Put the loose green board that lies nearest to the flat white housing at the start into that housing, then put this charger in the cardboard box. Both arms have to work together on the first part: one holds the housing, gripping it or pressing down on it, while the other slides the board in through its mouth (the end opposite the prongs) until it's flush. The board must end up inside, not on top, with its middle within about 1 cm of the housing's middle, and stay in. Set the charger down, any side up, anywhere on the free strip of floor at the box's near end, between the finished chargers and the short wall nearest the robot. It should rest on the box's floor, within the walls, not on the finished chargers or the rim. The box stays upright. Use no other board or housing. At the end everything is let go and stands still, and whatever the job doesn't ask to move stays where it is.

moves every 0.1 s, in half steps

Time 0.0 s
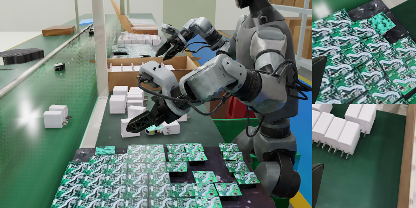C519 R505565563426562473469504595082e569557561 L493566409432559544551494586082e560551412

L500504512497512494500
L497508525492522489500
L498514541485536482500
L499518551480544477500
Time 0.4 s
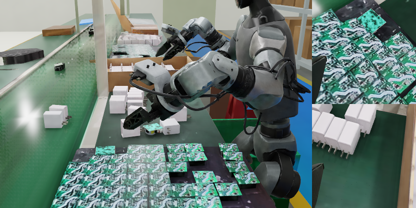C519 R505565563426562473469504595082e569557561 L492566414443565551563495578082e556548412

L500524555476552475500e466452501
L502530556474554473500e460454506
L504534558474554473500
L505536560474554475500
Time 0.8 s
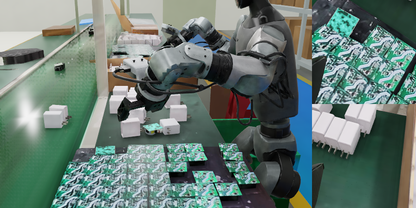C519 R505565563426562473469504595082e569557561 L491568425468578554584496554082e549541414

L505534552467554479495
L505536552465554481495
L505534552463554483495
L505534552464554487500
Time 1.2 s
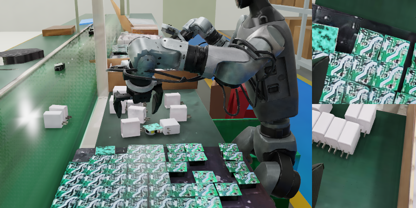C519 R505565563426562473469504595082e569557561 L491572433488589545596498529077e542537417

L508532553466556491500
L508530553469558494500
L508524553474560500500
L510520553478562501500
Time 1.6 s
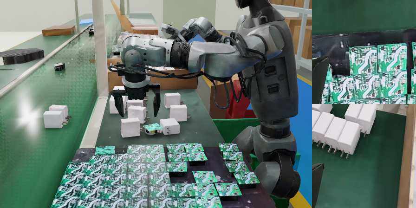C519 R505565563426562473469504595082e569557561 L492577444506596528600497491076e536535423

L512516555482564505500
L512514555485564506500
L514512557487564508494
L512510557489566510494
